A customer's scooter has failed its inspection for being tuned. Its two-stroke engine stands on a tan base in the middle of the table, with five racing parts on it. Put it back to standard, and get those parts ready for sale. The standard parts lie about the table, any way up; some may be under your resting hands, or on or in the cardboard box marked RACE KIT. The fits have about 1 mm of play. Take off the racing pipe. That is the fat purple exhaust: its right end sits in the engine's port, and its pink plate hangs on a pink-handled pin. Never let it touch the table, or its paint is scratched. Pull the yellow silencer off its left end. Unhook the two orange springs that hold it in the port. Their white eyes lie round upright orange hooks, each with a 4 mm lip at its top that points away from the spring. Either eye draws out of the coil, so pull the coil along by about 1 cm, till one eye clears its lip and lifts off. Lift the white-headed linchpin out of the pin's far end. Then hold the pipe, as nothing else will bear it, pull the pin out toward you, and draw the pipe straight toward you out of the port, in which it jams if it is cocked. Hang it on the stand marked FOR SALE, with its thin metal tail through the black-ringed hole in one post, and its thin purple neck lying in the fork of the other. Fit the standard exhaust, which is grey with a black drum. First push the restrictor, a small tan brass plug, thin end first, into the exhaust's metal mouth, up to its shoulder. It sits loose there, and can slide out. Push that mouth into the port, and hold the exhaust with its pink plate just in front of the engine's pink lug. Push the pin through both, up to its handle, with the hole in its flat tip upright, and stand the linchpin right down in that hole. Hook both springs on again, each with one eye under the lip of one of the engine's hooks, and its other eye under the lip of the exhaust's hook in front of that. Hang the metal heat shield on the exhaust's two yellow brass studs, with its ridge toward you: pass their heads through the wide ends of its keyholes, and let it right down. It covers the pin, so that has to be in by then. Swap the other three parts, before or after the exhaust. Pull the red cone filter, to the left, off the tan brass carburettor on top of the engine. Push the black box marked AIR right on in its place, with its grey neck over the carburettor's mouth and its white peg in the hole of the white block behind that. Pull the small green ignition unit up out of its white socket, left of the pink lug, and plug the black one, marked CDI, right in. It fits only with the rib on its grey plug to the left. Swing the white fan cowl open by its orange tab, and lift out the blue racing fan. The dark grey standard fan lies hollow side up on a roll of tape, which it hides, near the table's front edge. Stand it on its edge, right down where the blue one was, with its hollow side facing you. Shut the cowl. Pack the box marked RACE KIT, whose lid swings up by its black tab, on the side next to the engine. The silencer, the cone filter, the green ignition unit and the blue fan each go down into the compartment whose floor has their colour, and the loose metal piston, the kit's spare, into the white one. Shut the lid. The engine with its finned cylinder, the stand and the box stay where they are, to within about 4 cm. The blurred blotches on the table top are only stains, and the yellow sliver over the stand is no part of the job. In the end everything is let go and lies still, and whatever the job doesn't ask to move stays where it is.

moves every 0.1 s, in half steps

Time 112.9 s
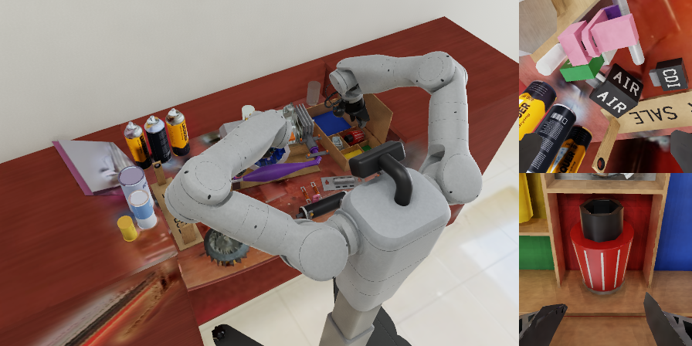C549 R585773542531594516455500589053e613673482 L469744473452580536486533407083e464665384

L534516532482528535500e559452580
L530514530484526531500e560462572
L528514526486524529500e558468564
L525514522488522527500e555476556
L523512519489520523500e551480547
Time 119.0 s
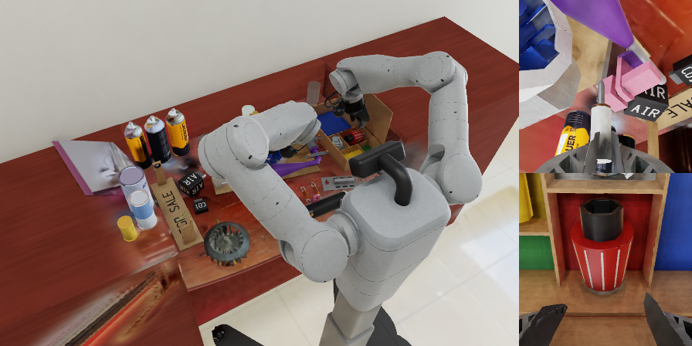C549 R585773542531594516455500589053e613673482 L486745477454582534459515410011e479652396

L542606465487492445490e454536493
L556608463492488437490e450542491
L568604464494482432490e449548487
L576592467497474426490e447554483
L578576475501466424490e447558479
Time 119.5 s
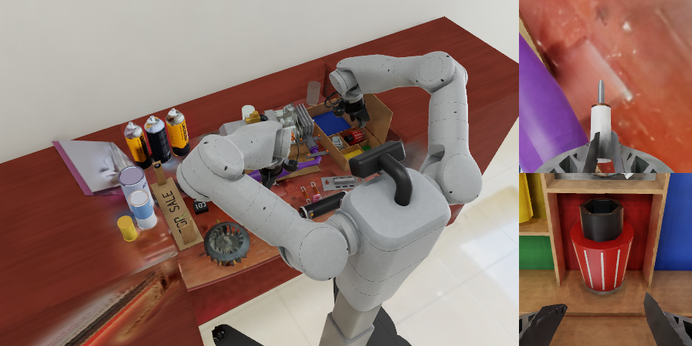C549 R585773542531594516455500589053e613673482 L504769470506596529488529405011e467663392

L567560484503456424490e449560475
L552546497504446428490e454560471
L530536508504438434490e460560469
L507532510504436440490e464558466
L481534511501432448490e468554464
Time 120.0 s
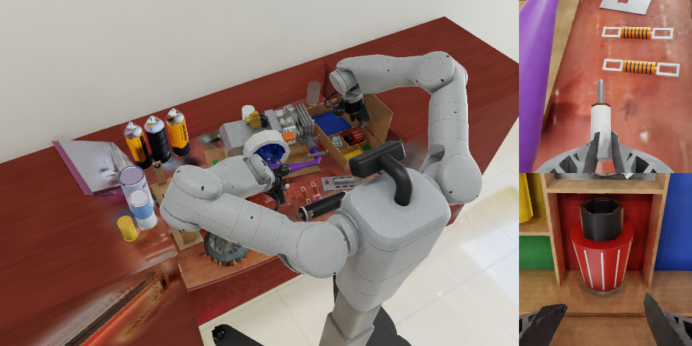C549 R585773542531594516455500589053e613673482 L513778473540578549553524419011e457677385

L460538505499430458490e474550464
L448542499496434466490e480544467
L444544491494442474490e484538469
L449540487493452480490e490530475
L461532486495464486490e493522482
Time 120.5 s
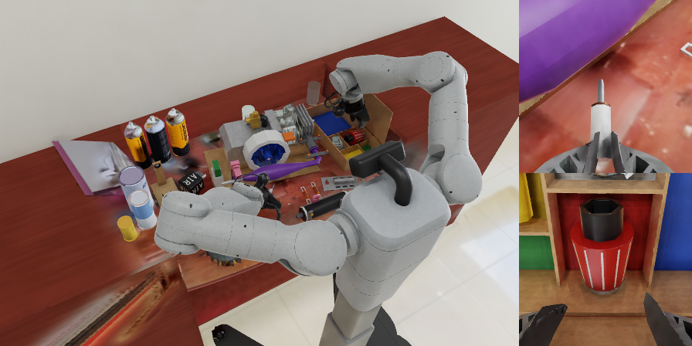C549 R585773542531594516455500589053e613673482 L501786473529570565590503457011e453687378

L475522486496478494490e497512488
L490510493498492498490e498506494
hold
hold
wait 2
L498512500
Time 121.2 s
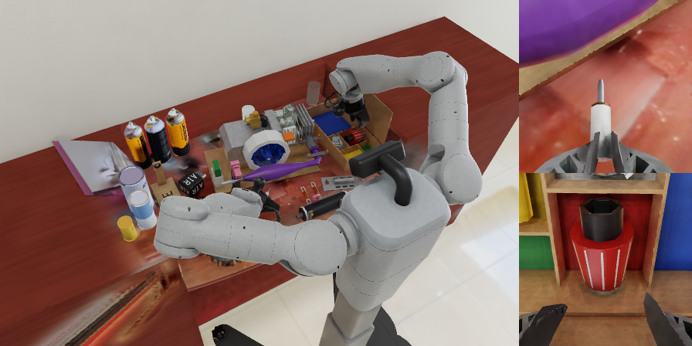C549 R585773542531594516455500589053e613673482 L499789471526570566593501463011e452689377

L498524500
L500522498
L502520498
L502520502
L500518500
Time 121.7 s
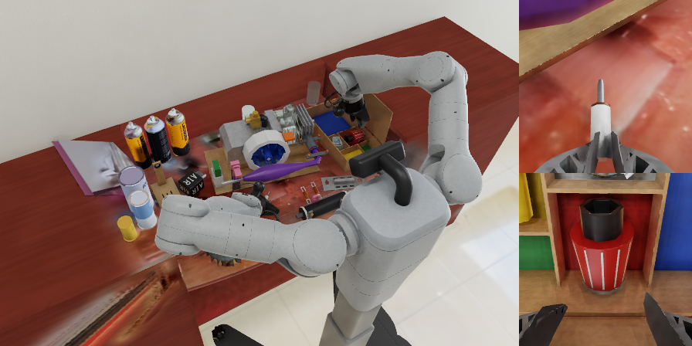C549 R585773542531594516455500589053e613673482 L499793472526570567593501463011e452691379

L500512500
L496510496498498500514
L496510496498498500514
L496510494498500500511
L496510494
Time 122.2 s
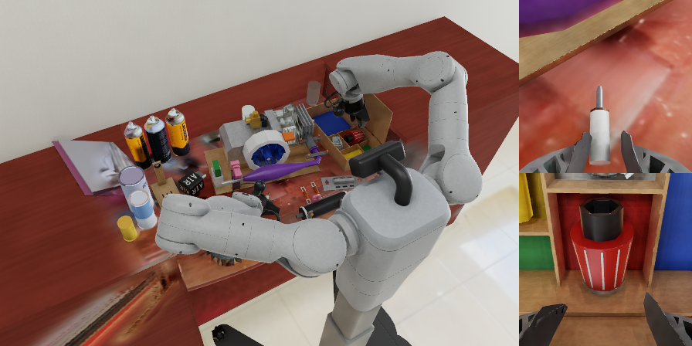C549 R585773542531594516455500589053e613673482 L499793472527569567593500462023e452691380

L494510494
L494510494
L494510494
L494490494
L494470494
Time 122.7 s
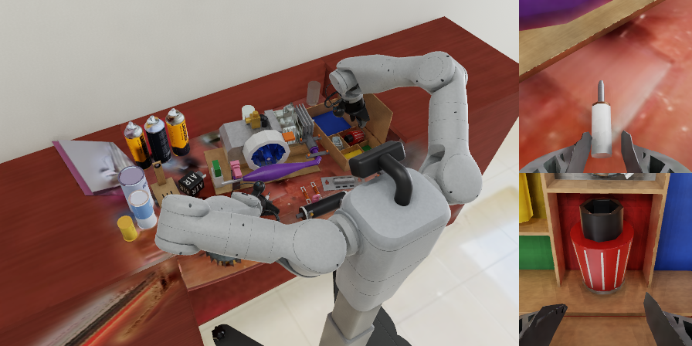C549 R585773542531594516455500589053e613673482 L499792471526571566593500462023e452690379

L498452500
L500444504
L500466504
L500486504
hold
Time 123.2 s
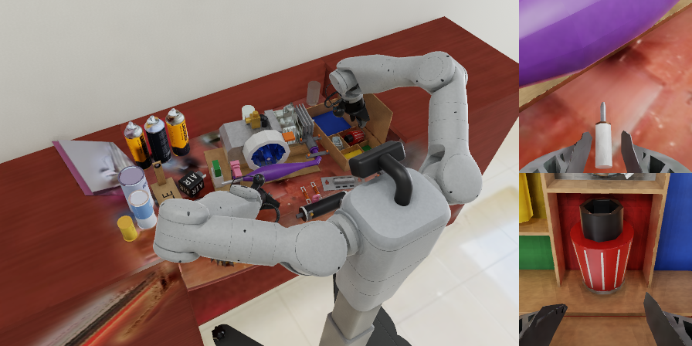C549 R585773542531594516455500589053e613673482 L498785471526570566593500463023e452687374

hold
R494496508504494500500e498498500
R472484528512480501500e494492498
R441466554522458501500e486486493
R402446568530436502500e479478489
R366430566534420502500e475472484
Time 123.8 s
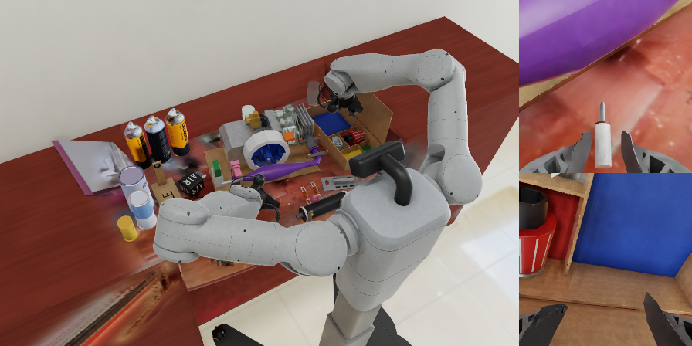C549 R571765555519589542427485566053e611670480 L498785471526570566593500463023e452687373

R331418546536410500500e471468482
R307412514534402500500e469466478
R295416471528396498500e469464476
R304426434524396494500e470464472
R324444399519402489500e470466472
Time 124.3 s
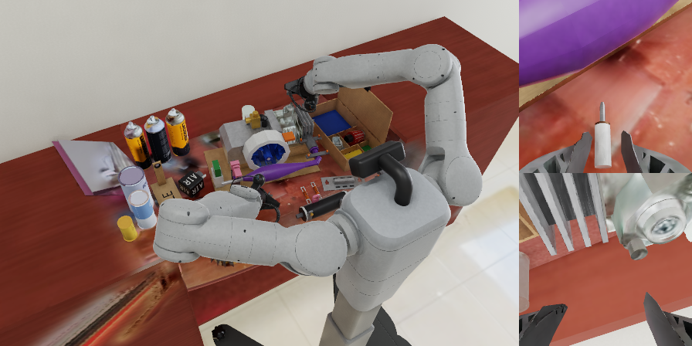C549 R523745551471575560405481477053e604662475 L498785471526570566593500463023e452687373

R357462381513412485500e474470472
R391478379509422483500e478474475
R427492391505438482500e481478479
R455500413503454484500e485484483
R475500446503474490500e491490489
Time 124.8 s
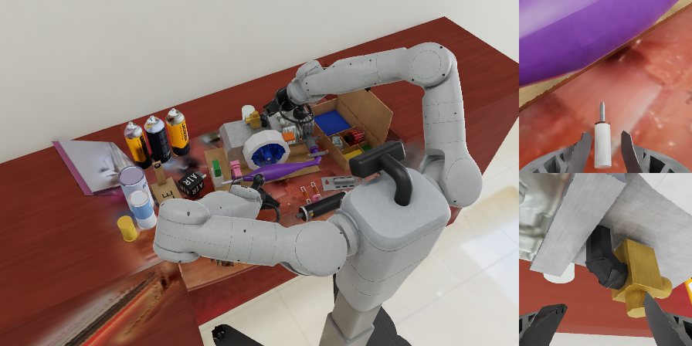C549 R501742526452577541431495428053e599656470 L498785471526570566593500463023e452687373

R489500477500490496500e496496494
R496500494
hold
hold
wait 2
R492498498502496500500e496500500
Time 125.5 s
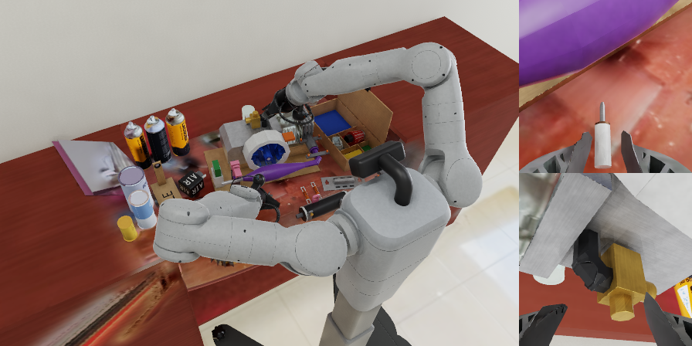C549 R500742524451578540433496425053e598656469 L498785471526570566593500463023e452687373

R474496496504490502500e488504501
R452494491506480502500e478510505
R433496484506470502500e467518508
R419498475506464502500e457524507
R412502468508458500500e449528507
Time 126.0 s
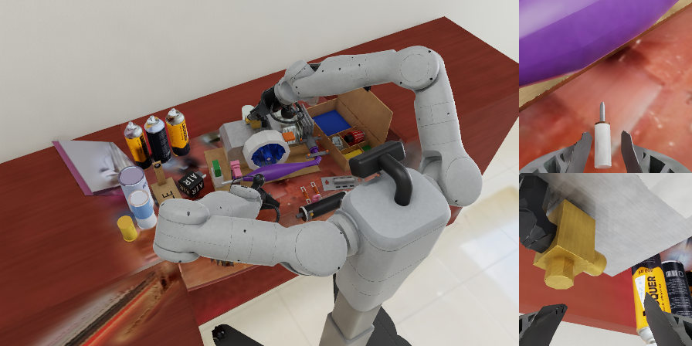C549 R485740520441575531454501411053e591660470 L498785471526570566593500463023e452687373

R412508458506454496500e443534507
R417516449506452492500e441540506
R425524443505452490500e442544504
R438532440503454488500e442546500
R453536443501458486500e444546497
